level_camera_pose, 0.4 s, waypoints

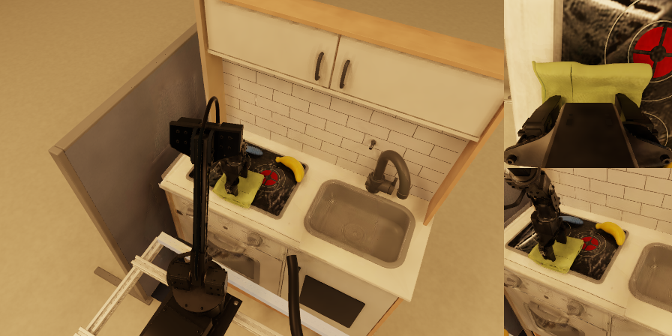R -36 785 581, 1 100 4, 38 -4 93, 56. Camera 811, 0 78 62, 100 0 0
R491696395501600504538496593056

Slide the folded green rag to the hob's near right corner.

R505697391501600502544497590056
